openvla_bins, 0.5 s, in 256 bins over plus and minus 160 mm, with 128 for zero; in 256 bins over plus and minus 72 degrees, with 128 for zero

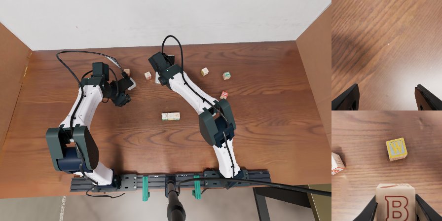R 8 -173 865, 2 -23 97, 100 5 -1, 31. L -191 -70 827, 34 5 94, 63 73 -27, 54. Camera 864, -1 -33 -94

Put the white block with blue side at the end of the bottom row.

165 196 105 132 110 62 55 165 52 173 134 141 138 144
